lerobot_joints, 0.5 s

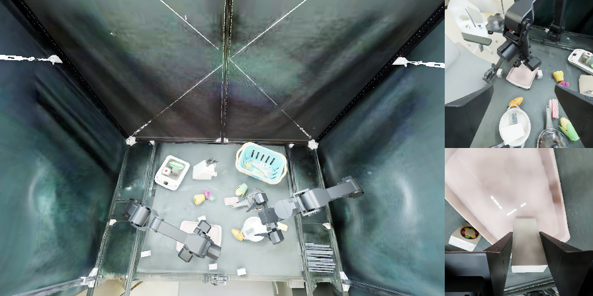R joints -13 124 98 -77 -2 9, 148 -136 52, -13 -19 -97, 82 -57 0, 33. L joints 0 71 79 -47 0 0, 101 124 310, 22 -74 -63, -96 -29 0, 86. Camera 175 -16 1127, -44 3 -90, 2 100 2
{"right_j1.pos": -13.4, "right_j2.pos": 123.9, "right_j3.pos": 97.8, "right_j4.pos": -76.8, "right_j5.pos": -2.0, "right_j6.pos": 9.2, "right_grip.pos": 38, "left_j1.pos": 0.5, "left_j2.pos": 70.7, "left_j3.pos": 78.8, "left_j4.pos": -47.1, "left_j5.pos": 0.2, "left_j6.pos": -0.2, "left_grip.pos": 100}

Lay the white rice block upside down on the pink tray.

{"right_j1.pos": -11.3, "right_j2.pos": 104.4, "right_j3.pos": 71.9, "right_j4.pos": -48.9, "right_j5.pos": 2.2, "right_j6.pos": 11.3, "right_grip.pos": 0, "left_j1.pos": 0.5, "left_j2.pos": 70.7, "left_j3.pos": 78.8, "left_j4.pos": -47.1, "left_j5.pos": 0.2, "left_j6.pos": -0.2, "left_grip.pos": 100}
